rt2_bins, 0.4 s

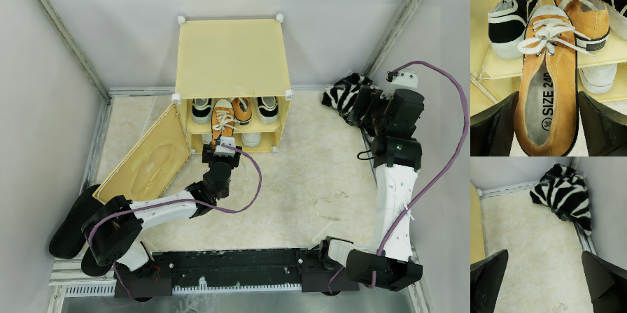R 359 -398 373, 90 -24 -37, -26 -96 -1, 85. L 348 36 214, 100 -5 -5, -6 -99 -12, 63. Camera -113 4 996, 47 -1 -88, -3 -100 0

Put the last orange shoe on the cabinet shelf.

0 128 128 128 128 128 128 0 159 128 115 129 133 137 187
